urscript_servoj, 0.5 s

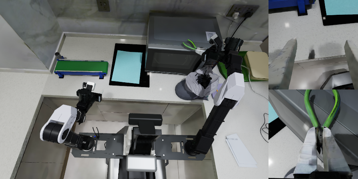R joints -13 126 -123 37 48 -30, 513 -319 319, 68 60 -42, 66 -75 -2, 13. L joints -9 91 -11 -48 -3 -2, 306 283 146, 85 -17 -51, -19 -98 0, 65. Camera -105 49 970, 46 0 -89, 3 -100 2
servoj([-0.2320, 2.1917, -2.1419, 0.6389, 0.8323, -0.5170]) # right
rq_move(221) # right
servoj([-0.1616, 1.5885, -0.1935, -0.8392, -0.0584, -0.0397]) # left
rq_move(91) # left

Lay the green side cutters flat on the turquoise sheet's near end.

servoj([-0.2349, 2.1668, -2.1004, 0.5910, 0.8416, -0.5153]) # right
rq_move(254) # right
